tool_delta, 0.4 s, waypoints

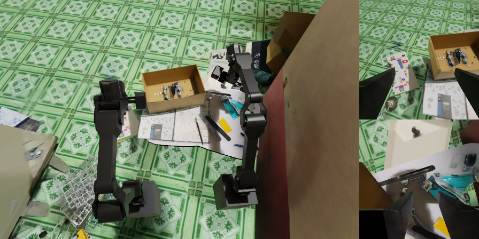R 237 832 621, 3 97 24, 88 9 -47, 36. L -230 679 454, -8 64 77, 100 2 8, 86. Camera 971, -1 89 46, 100 1 0

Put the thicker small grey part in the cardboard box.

R552631582490485537501 L500500500500500500500
